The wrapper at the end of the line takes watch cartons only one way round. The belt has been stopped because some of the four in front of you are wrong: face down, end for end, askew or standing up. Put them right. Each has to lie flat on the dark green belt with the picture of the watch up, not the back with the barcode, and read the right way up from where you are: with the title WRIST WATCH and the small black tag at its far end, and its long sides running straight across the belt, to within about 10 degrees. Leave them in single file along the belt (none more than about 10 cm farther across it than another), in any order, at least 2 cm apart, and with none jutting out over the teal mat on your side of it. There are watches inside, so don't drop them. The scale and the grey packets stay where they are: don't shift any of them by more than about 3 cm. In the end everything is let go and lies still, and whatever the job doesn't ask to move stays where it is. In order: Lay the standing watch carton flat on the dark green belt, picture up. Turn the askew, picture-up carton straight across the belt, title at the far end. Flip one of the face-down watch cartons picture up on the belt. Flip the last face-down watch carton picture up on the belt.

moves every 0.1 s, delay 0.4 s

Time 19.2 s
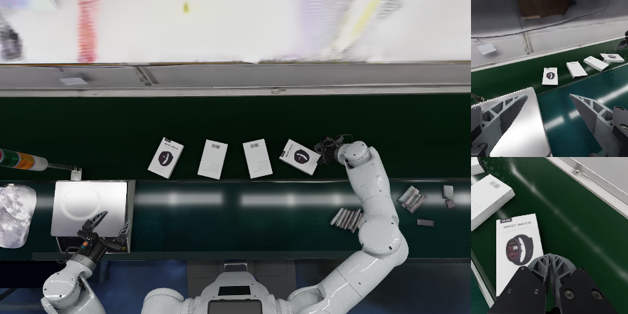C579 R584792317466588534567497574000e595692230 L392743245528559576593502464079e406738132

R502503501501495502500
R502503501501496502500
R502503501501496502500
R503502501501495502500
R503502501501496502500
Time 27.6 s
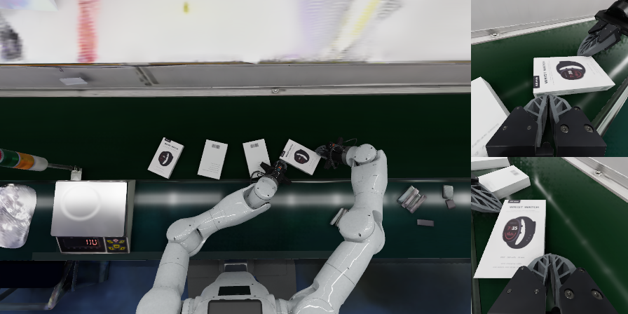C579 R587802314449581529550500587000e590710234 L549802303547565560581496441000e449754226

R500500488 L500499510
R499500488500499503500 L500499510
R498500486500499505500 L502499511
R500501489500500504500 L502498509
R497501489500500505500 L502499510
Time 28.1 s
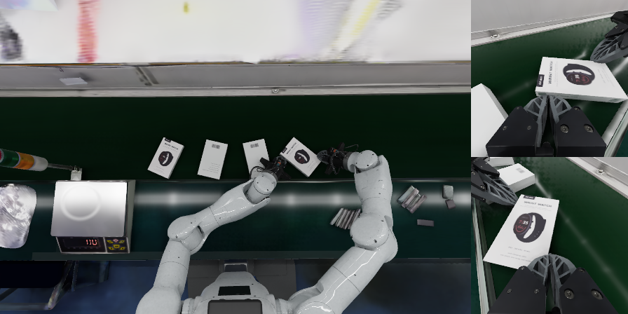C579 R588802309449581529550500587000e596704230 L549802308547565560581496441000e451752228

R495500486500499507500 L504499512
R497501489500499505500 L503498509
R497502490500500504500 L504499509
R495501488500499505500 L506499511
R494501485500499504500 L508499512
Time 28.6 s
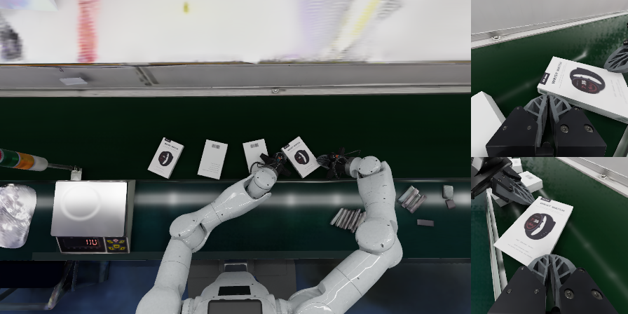C579 R586801303443577529549503587000e599704227 L549802313547565560581496441000e453749230

R493501486 L509499512
R491500487 L509499511
R490499489 L510499511
R497499493 L503500506
R504499497 L496500501
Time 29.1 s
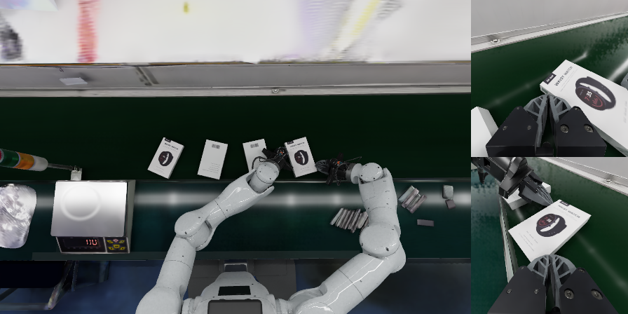C579 R584802298437572529547506588000e601704223 L552802319547565560581496441000e459746232

R508495499 L493496499
R509491500 L493492499
R510480500 L494481499
R510471500 L494472499
R508468502 L495469500
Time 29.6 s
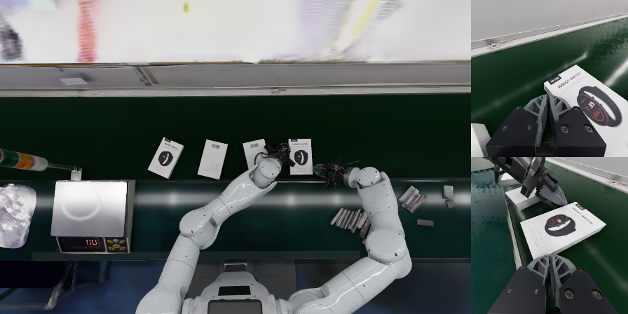C579 R582801294436572528546506588000e604701220 L553801322547564560581496441000e462743234

R507470502 L495470501
R505483501e506496488 L497483501
R502494501e504501493 L499493501
hold
hold
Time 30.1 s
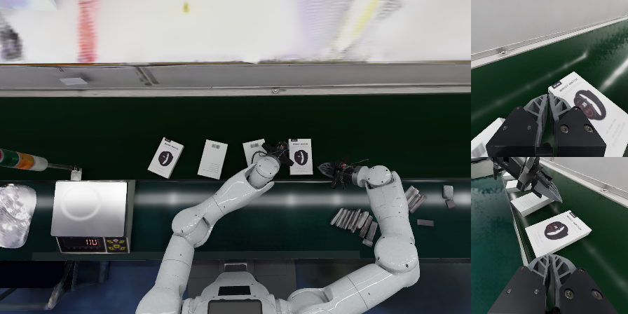C579 R586790294437572528547507588000e607696216 L550790321547565560581496441000e456743235

R501501498
R501501498
hold
hold
hold
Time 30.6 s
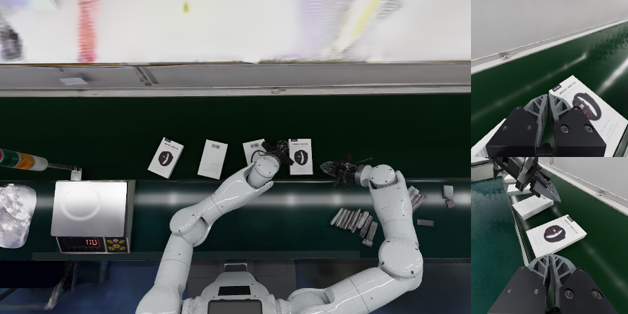C579 R586787294437572529547506588000e608696214 L550787322547564560581496441000e455743235

L498498500501502500500e495499502
L493492501504505500500e483495506
L486486500507509502500e468488511
L479485494508513503500e455481514
L471491483507516504500e445474513
L460502471503517506500e438469508
L451512459499517507500e437465501
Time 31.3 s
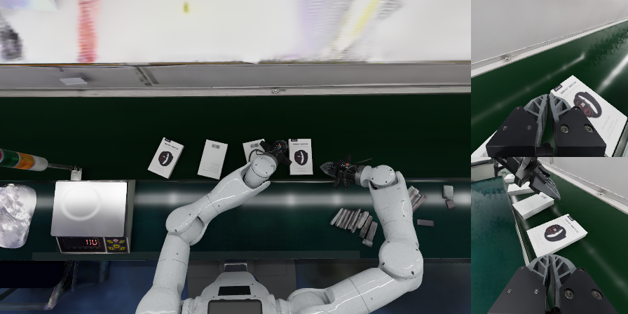C579 R586787294437572529547506588000e608696213 L547785322550563560578498437000e449741237

L446518452495515506500e439464494
L445521447491512505500e445465488
L450517449490508503500e455470485
L462512458491505502500e466477486
L478507473494503501500e481487490
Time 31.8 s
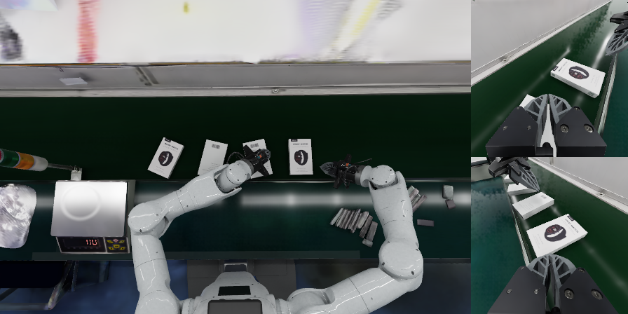C579 R586787294437572529547506588000e608696213 L528785308561564547558504418000e421728240

L492502489e493495496
L499500497
hold
hold
hold
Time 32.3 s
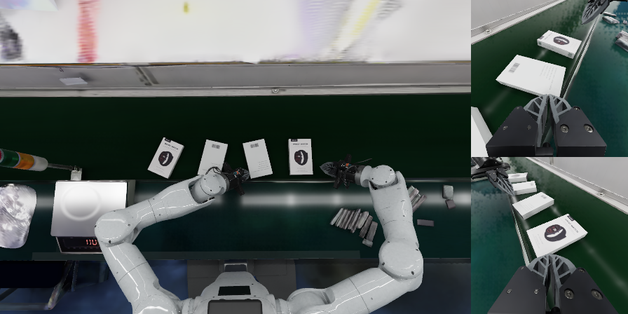C579 R586787294437572529547506588000e608696213 L509792289562572530549494413000e402716234

hold
R489503503e500501501
R459509508499502502500e498503503
R423513509498502503500e497506506
R400512503e495509509
R396506495500497501500e495510509
R411501489501496500500e496509507
R442497489501496500500e497507505
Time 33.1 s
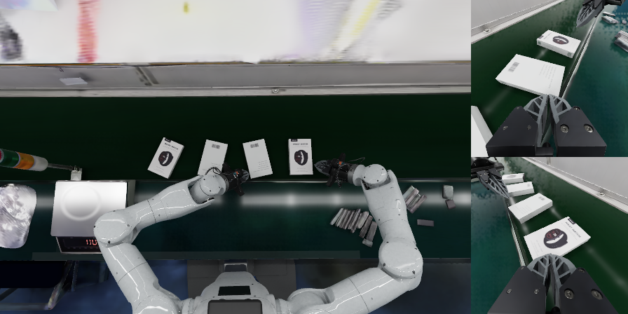C579 R577790297438572531550507586000e608697214 L508792288563572530548494413000e402716234

R474498494e498503502
R493500498
hold
hold
hold
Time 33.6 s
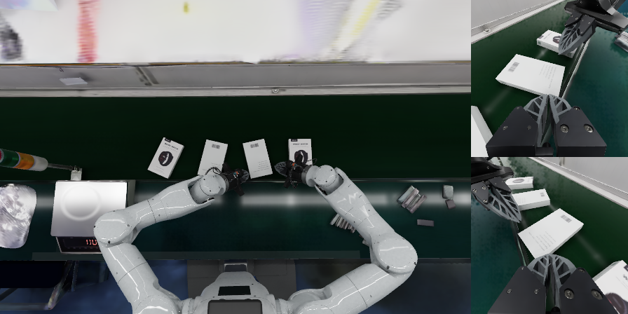C579 R538792295437572529548506588000e606700217 L508792288563572530548494413000e402716234

hold
R499504500 L500503500
R499507500 L500507500
R500509500 L499510500
R500509500 L499511499
R500512500 L500513499
R500514500 L500515499
R501511499 L499512499
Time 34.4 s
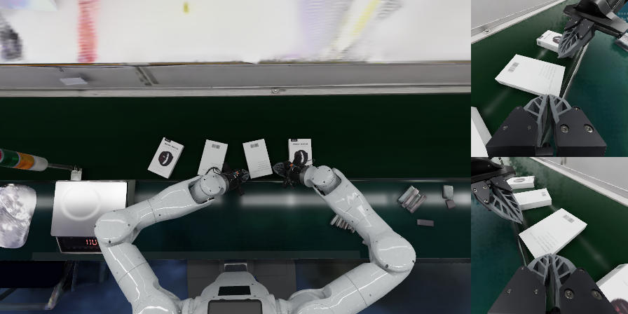C579 R537793295437572529547506588000e606701218 L509793288563572530548494413000e402716234

R500510499 L500511499
R499510500 L502511500
R499509499 L501510499
R498507499 L502508500
R496506499 L504507501
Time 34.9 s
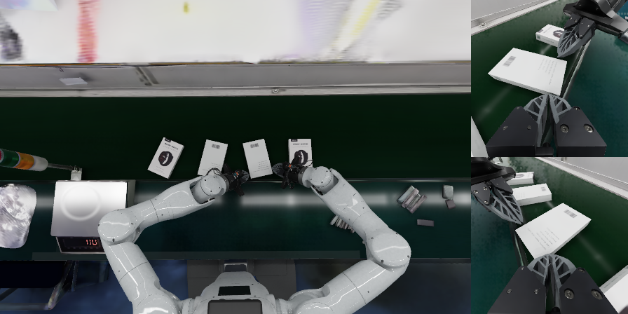C579 R537798295437572529547506588000e604703220 L509798288563572530548494413000e404718235

R495504498 L505505501
R494502498 L505503501
R495497497 L504498500
R495493496 L503493499
R494484495 L502484498
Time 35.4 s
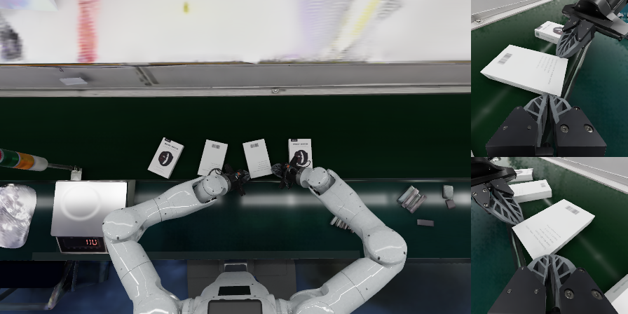C579 R536802295437572530548506588000e603704221 L510802289563572530548494413000e406720235

R494477495 L502475500
R494482497 L503481502
R495491498 L503490502
R494497498 L502496501
R495497498 L503496502
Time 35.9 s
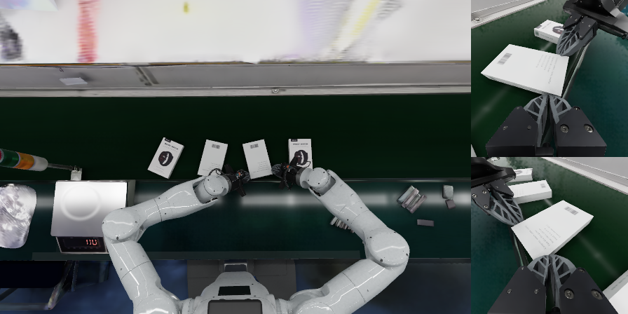C579 R536799294439573529549506587000e604703220 L510799288562573529549494413000e406719236

R495497498 L503496502
R495498498 L503496502
R495498498 L503496502
R495497498 L503496502
R493483494 L501482500
R492470490 L500468499
R491461490 L500459499
R491459489 L499459498
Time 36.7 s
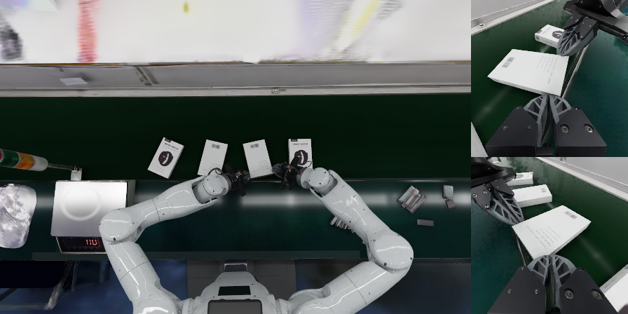C579 R536796294439573530549505587000e605701218 L510797288562573529549494413000e404717235

R491459489 L499460498
R491460490 L500460498
R492464492497504504500 L501463499497495496500
R492467494492509507500 L502466499493490494500
R493473496490511507500 L503472499491489494500
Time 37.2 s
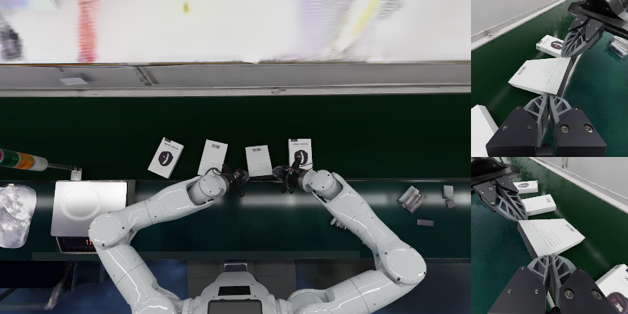C579 R534783289439574529549506587000e609698211 L508783286561573529549494413000e400712233

R494477498490511506500 L504477499491489493500
R494485498487515508500 L504485500487484491500
R494492499483520510500 L504493500482479490500
R494496497481521511500 L504497499481478489500
R495497497481521511500 L504497499481478489500
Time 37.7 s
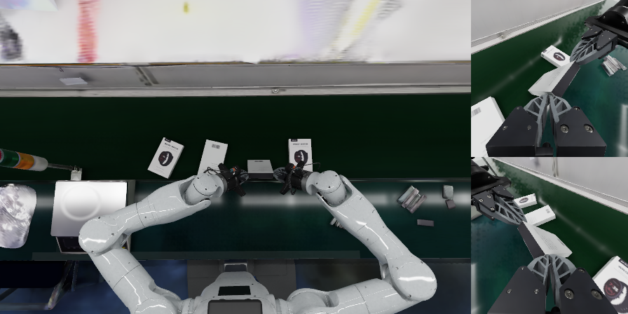C579 R533769286438573529561520577000e612696205 L507768285561573530561481423000e397709231

R495497498481521511500 L504497498481478489500
R495497498481521511500 L505496499481478489500
R495500504484517509500 L505499503484483491500
R495502510488513507500 L505501509488488493500
R495503512490511506500 L504502512490489494500
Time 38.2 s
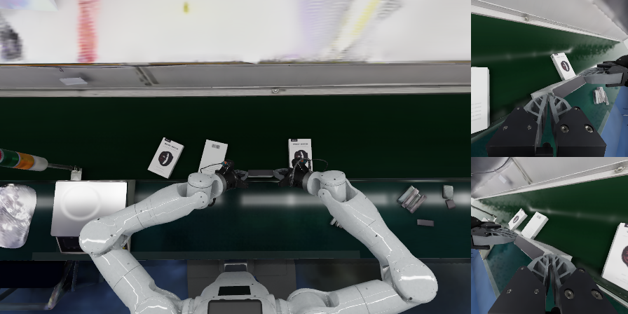C579 R533766286438573530578551536000e612696204 L507767286561573531578449464000e396711230

R495502512490511506500 L504501513490489494500
R495501507493506503500 L505499507494494496500
R495501507 L505499507
R495501510 L505500510
R495500507 L504499507
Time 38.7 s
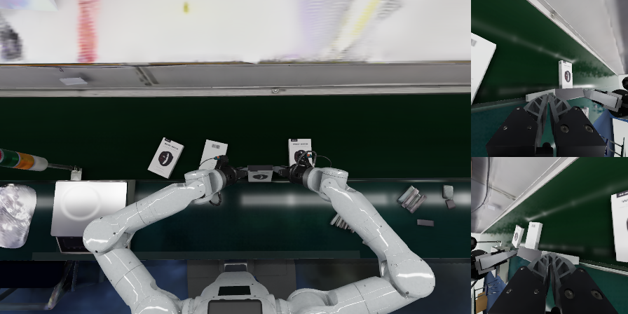C579 R533767290438572530575566497000e611696207 L507768290561573531576435503000e398714231

R494500507503496500500 L504500507503504500500
R494501510507492499500 L504500510506508502500
R494500506504494500500 L504500507504505501500
R495500506502496500500 L504499508503503500500
R494500510502496500500 L504500511503504500500
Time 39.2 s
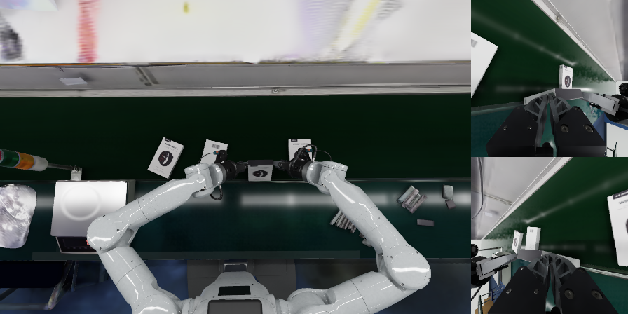C579 R533769295438573530575566493000e609695212 L507769295562573531575434506000e400715233

R494500513503496500500 L504500513503505500500
R494500514503495500500 L504500513503504501500
R494500513503495500500 L504500513503504501500
R495501513503496500500 L504500512503504500500
R494501513503496500500 L504501513503504500500
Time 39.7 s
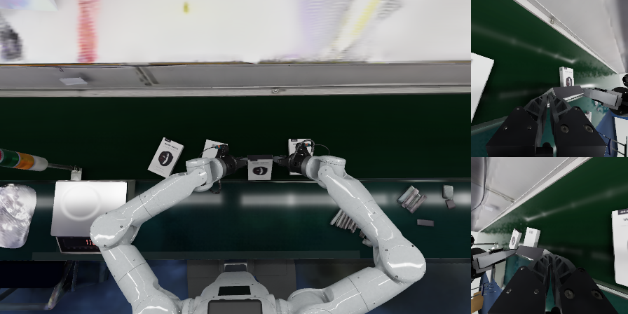C579 R533770301438573530577564504000e606695216 L507770301562572531577436495000e402714235

R494501513503496500500 L504502513503504500500
R494501513503496500500 L503502513503504501500
R494502513503496500500 L503502512503504501500
R495502514503496500500 L504503512503504500500
R495503513503496500500 L504504512503504500500
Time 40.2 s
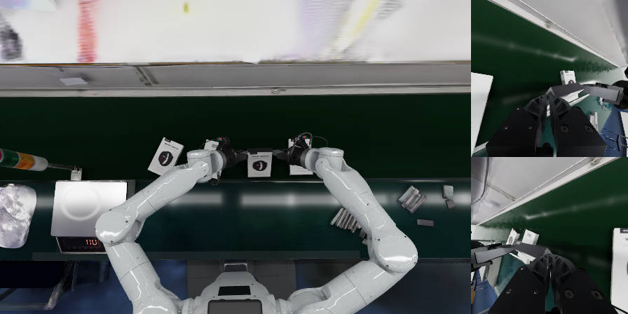C579 R533772308438573530578561513000e603696222 L507771308562572531578439487000e406714237

R494504513503496500500 L504504512503504501500
R494504513503496500500 L503504512503504501500
R495503513503496500500 L503504512503504500500
R495504512503495499500 L504505511503504501500
R495507512504495499500 L504507510503504501500
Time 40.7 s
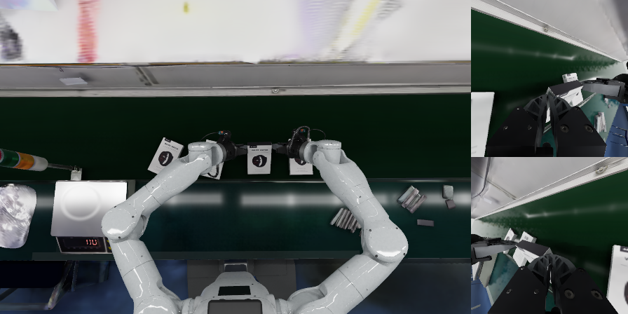C579 R533774315438572530578558522000e598697228 L507774315562572531578442478000e410714240

R495508511504495500500 L504508509503505501500
R494508510504495500500 L503509509503505501500
R495505506502497500500 L503505505502503500500
R495506504502497500500 L504507503502503500500
R495510504504495499500 L504510503503505501500
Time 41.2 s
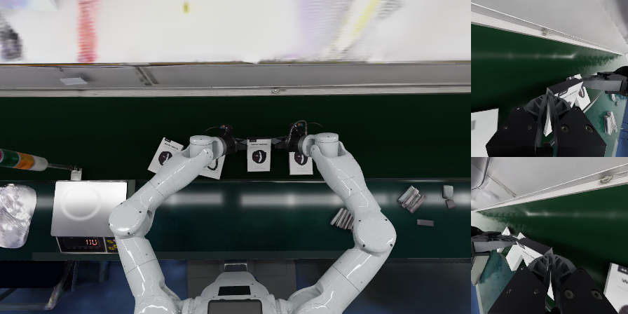C579 R533777321438572530578554531000e593699233 L506777321562572531578446469000e415715242

R495513505504494498500 L504513504503506502500
R494510503502495499500 L503511502502504501500
R495510501503496500500 L504512500503504501500
R495512501504495499500 L504514499504505501500
R495515500504494499500 L504516498503506501500
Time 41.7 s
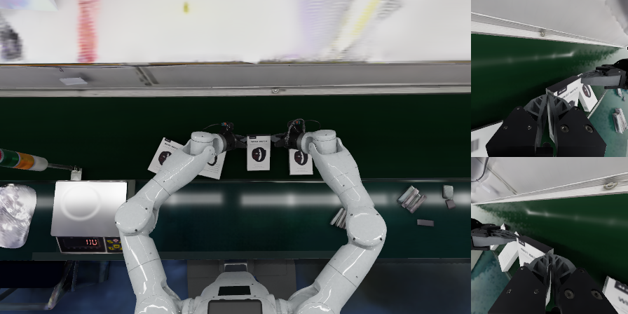C579 R533782325438572530577549540000e588702236 L506781325562572531577451460000e419715244

R495511500503495500500 L504513498502505501500
R495512499503495499500 L505513497502504501500
R495513499504494499500 L505514497504505501500
R495514497504494499500 L504516496504506502500
R495510497503496499500 L504512495502504501500
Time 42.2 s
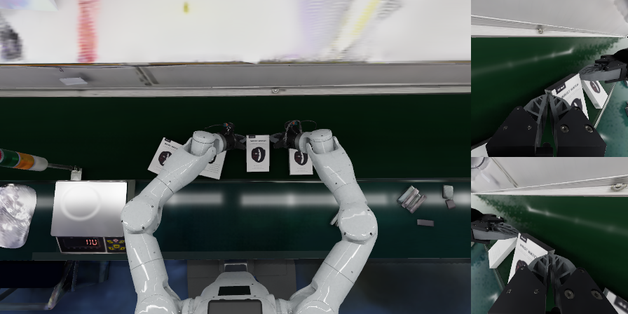C579 R532788326438572530575544549000e585705239 L506788327562572531575456450000e422717245

R495510497503495499500 L504511495503505501500
R495512497505493499500 L504513495504507501500
R495513496504493499500 L505514494504506501500
R495513495502496500500 L505514494502503501500
R495513495 L505514493
